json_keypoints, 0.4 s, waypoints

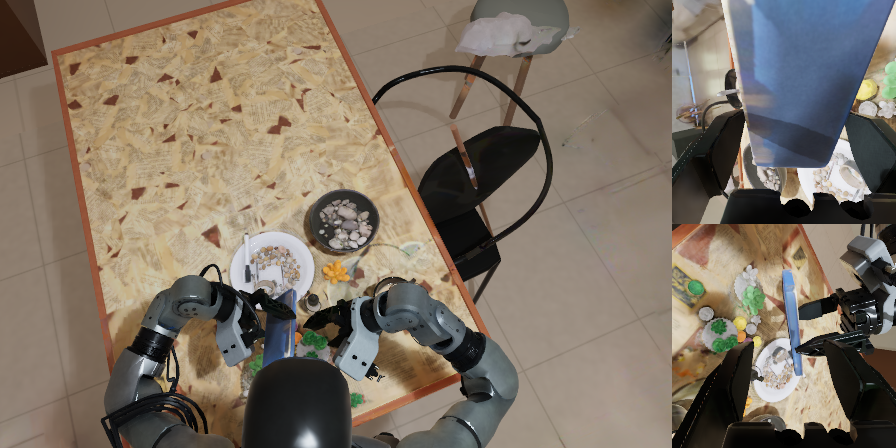R 209 -4 247, -6 71 -70, 36 67 65, 51. L 243 76 177, -8 -69 -72, -24 72 -66, 69. Camera -2 -27 1080, 44 0 -90, -1 -100 0
{"right": {"points": [216.8, -89.7, 331.1, 196.6, -27.8, 224.3, 221.8, 19.5, 270.2]}, "left": {"points": [252.8, 158.8, 263.8, 232.1, 107.9, 148.1, 253.1, 44.1, 206.8]}}

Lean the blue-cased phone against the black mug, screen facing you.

{"right": {"points": [219.8, -70.2, 335.0, 200.4, -16.7, 224.4, 217.0, 31.9, 264.0]}, "left": {"points": [261.3, 144.5, 260.3, 239.9, 81.0, 153.8, 254.5, 30.2, 208.1]}}
